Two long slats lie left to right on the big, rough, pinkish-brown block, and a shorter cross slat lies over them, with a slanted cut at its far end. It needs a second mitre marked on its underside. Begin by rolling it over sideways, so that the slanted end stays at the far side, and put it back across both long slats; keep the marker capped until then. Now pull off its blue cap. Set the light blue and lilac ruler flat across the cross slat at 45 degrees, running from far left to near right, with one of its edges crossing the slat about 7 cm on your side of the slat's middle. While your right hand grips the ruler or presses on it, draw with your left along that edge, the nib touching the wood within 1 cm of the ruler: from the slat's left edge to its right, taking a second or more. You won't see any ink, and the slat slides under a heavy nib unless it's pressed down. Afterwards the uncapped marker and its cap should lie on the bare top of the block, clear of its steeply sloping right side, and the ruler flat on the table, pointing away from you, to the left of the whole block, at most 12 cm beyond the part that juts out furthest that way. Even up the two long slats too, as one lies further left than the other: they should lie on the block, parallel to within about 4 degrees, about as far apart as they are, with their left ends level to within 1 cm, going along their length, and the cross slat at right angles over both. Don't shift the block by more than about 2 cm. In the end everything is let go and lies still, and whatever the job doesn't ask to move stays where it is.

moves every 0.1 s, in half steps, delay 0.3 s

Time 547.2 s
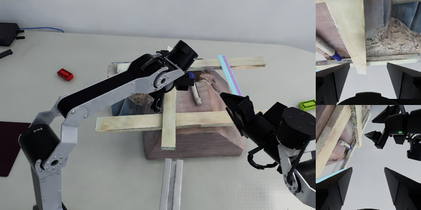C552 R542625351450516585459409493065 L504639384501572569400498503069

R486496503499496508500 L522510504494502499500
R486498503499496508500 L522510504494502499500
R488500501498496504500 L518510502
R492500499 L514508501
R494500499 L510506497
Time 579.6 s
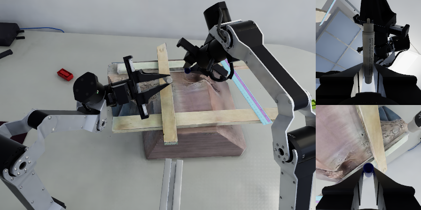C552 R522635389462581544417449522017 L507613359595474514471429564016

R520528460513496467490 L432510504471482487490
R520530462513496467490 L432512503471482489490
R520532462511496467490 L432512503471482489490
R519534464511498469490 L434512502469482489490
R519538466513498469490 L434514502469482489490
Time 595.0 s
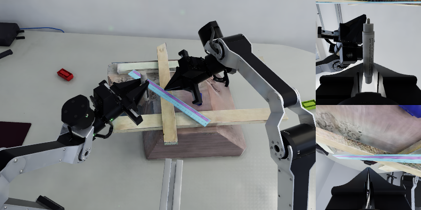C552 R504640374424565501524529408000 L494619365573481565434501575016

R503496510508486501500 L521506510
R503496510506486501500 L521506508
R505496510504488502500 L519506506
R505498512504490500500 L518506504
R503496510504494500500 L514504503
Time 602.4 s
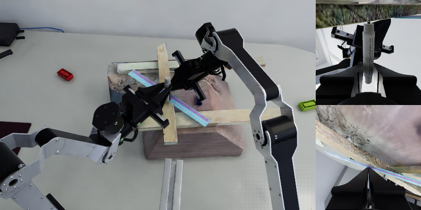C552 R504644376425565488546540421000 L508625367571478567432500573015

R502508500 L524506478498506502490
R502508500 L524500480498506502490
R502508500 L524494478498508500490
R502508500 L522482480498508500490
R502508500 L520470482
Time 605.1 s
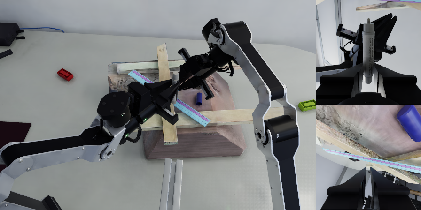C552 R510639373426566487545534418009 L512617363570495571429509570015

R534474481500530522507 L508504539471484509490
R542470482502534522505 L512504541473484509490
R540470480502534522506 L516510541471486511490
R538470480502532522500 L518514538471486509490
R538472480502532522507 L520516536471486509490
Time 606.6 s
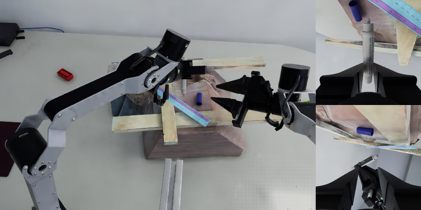C552 R539631364419529551454522414039 L520627385538561569408529525015

R536472474504530518500 L504542516475488508490
R534472475504532518500 L503542512478490506490
R534472473504532518500 L501540508482494504490
R533472469505524514500 L498534504490496501490
R531472467507514509500 L496526504
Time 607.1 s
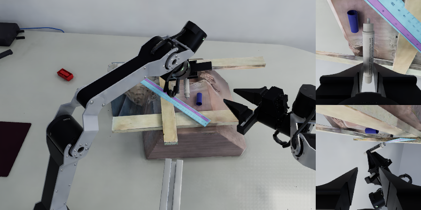C552 R549629360434520573427508432043 L522637388525579557404526507015

R529474471507510507500 L496522502
R524476476507510505500 L496518500
R512480483506504503500 L494510501
R509482485 L494508501
R511486485 L496506502
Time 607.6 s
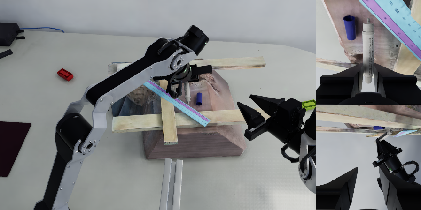C552 R558626354448514584415499447043 L522643388523582553403525504015

R511486485 L496508502
R509486485 L496510502
R509486485 L496512500
R509486485 L494510501
R507486489 L496508500
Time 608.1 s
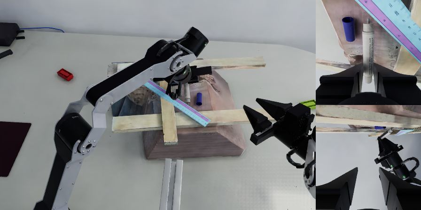C552 R561626351448514584415498448043 L522644388523582553403525504016

R503484492 L496504502498500500515
R499484494 L496504502498500500515
R498484496 L496504500498500500511
R498484496 L496506500
R498484496 L496504502
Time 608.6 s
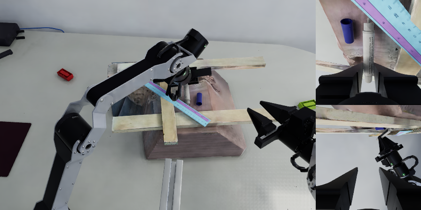C552 R562627350448514584415498448043 L522645388523582553403525503022

R498486498 L498504500
R498490500
R498490500
R498494500
R498494500
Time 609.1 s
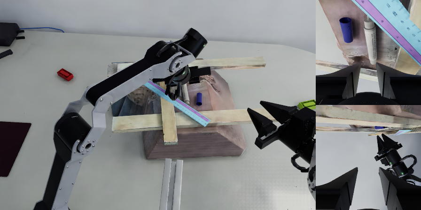C552 R562626349448513584415499447043 L522645389523582552403525503028

R500496500
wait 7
L496464500500494502500
L490428501502490504500
L478428506508476503507
L465448507512466503507
L458478502511464507509
L452492499509462509506
L452496499509462509508
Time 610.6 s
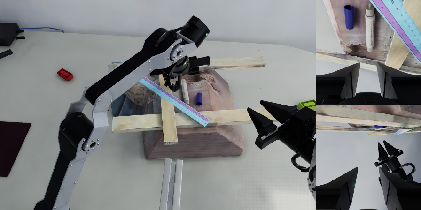C552 R562625349447513584415499447043 L516634389513581557404524488034

L452496499509462509506
L450498499509462509508
L450500499507464509506
L450506499507464509500
L452506503509464509500
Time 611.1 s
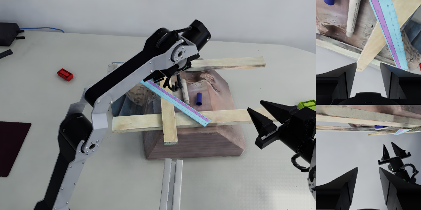C552 R562625349447513584415499447043 L504634390489577562411520459045

L470504503505478508500
L476508502505482506500
L472508505507478505500
L472510503505480506500
L478510504503484506500
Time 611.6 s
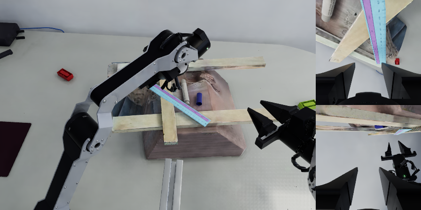C552 R562625349447513584415499447043 L494635389468573560424518438049

L486502503502492504500
L490504505502494502500
L492508505504494502500
L490510505504492504500
L490514501502492504500
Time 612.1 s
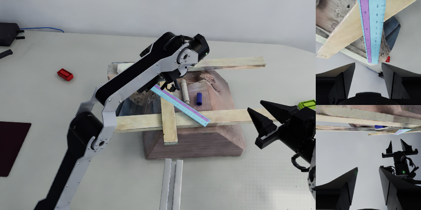C552 R562625349447513584415499447043 L490638389459571557432517429049

L492512503
L494506503
L496500502
L496496504
L496496504
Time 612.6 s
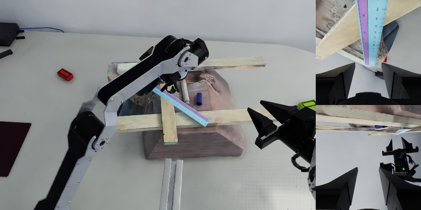C552 R562625349447513584415499447043 L489640389455570556435517426049

L496496504
L496498502
hold
hold
hold
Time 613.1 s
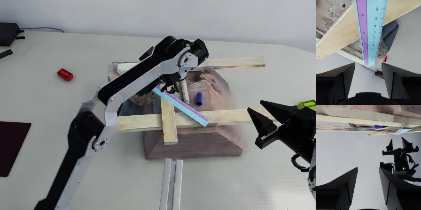C552 R562625349447513584415499447043 L488640389455570556435517426049

hold
L500518500
L502536502
L500538498
L498530496
L498514498498500502474
L500504498498500500474
L500500498500500500485
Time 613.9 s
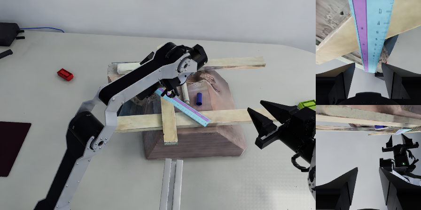C552 R562625349447513584415499447043 L489646390455569556435517426049

L500500498500502500495
L500500498500502500495
L500500498500500500495
L500500500498500500505
hold
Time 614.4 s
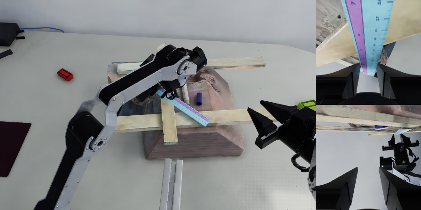C552 R562625349447513584415500447043 L488647390455569556435518426029

L494470501500510500500
L486438501500518500500
L466438505502526496500
L450458507503534494500
L434486502502534498500
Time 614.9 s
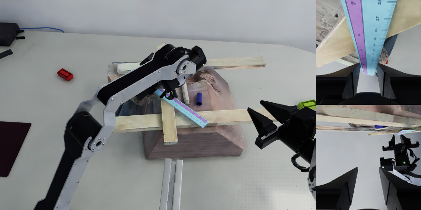C552 R562625349447513584415500447043 L487643390456569558430514430029

L430502501500534498500
L432510501498534498500
L430510501500534498500
L432514501500534498500
L432516503500534498500
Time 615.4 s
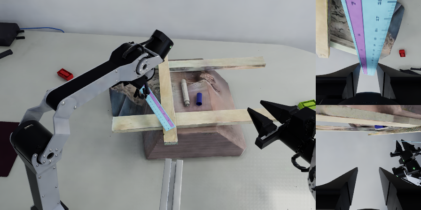C552 R562625349447513584415500447043 L476638393480569569411516458029

L434522502500534498500
L434524502500534498500
L432532503500526498500
L428538507500518498500
L440538504498512498500
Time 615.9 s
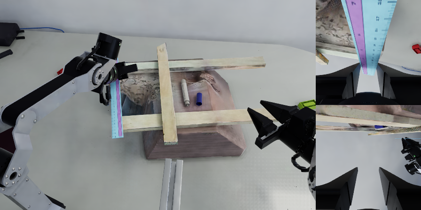C552 R562625349447512584415500447043 L463641394502569572402516488029

L444544503
L448552505
L448560505
L468546501
L476550500
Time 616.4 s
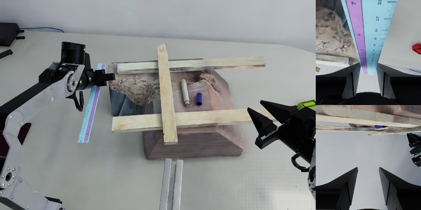C552 R562625349447512584415500447043 L448650395513568572401516502029

L478558502
L470576501
L480556496
L487556495
L492564501
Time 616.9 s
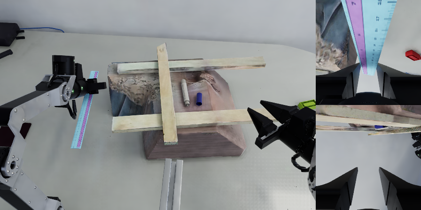C552 R562625349447512584415500447043 L441661397512568572401516501029

L488576501
L493562493
L497552494
L500546500
L500548500
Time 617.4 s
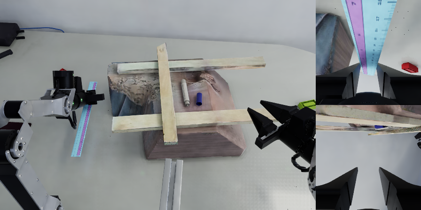C552 R562625349447512584415500447043 L437676397512569571401516500029

L499544494
L502534496
L502526498
L502524498
L502520498
